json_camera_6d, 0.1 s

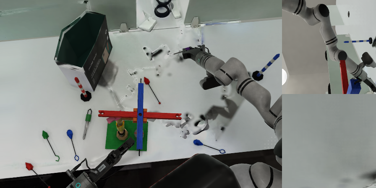R 202 -189 1119, -24 -38 89, -95 29 -13, 25. L -34 139 721, 72 -63 29, -7 35 93, 28. Camera 1017, 0 -36 -93
{"right": {"position": [0.202, -0.189, 1.119], "rotation": [0.206, 0.879, 0.430, -0.950, 0.286, -0.128], "gripper": 0.025}, "left": {"position": [-0.034, 0.139, 0.721], "rotation": [0.692, 0.691, -0.208, -0.069, 0.350, 0.934], "gripper": 0.028}}

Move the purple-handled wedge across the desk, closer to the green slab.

{"right": {"position": [0.210, -0.165, 1.099], "rotation": [0.207, 0.880, 0.428, -0.952, 0.282, -0.119], "gripper": 0.000}, "left": {"position": [-0.034, 0.139, 0.720], "rotation": [0.693, 0.690, -0.208, -0.070, 0.351, 0.934], "gripper": 0.029}}
